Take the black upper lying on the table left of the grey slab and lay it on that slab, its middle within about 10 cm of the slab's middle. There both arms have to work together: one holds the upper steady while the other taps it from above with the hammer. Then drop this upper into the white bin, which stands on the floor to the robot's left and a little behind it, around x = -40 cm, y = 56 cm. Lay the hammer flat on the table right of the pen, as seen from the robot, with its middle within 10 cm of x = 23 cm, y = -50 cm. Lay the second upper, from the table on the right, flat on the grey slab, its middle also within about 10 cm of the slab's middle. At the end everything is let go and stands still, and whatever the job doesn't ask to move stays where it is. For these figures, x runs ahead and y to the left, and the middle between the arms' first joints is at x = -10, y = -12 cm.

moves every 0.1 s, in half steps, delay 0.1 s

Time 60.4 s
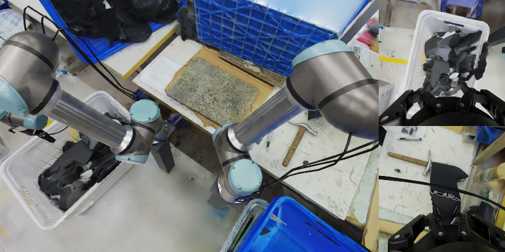C566 R694701359499600500532500595055 L312761347501600500587499451087

R415392468
R404392465
R395390461
R379384455499504498490
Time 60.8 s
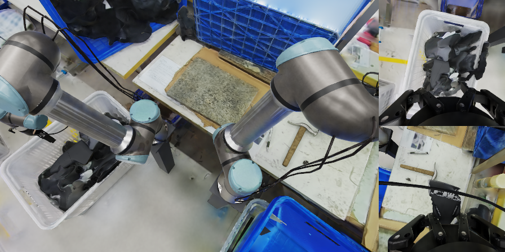C566 R683687355499600500534501594055 L312761347501600500587499451087

R402406464
R394404459499504498490
R386402458500504500490
R372394453500506500490
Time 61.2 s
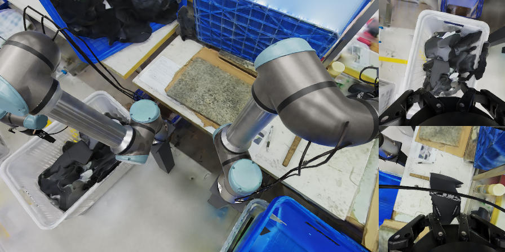C566 R670674350500600500535501594055 L312761347501600500587499451087

R358388448
R388412459
R384412458
R379410455502504499490
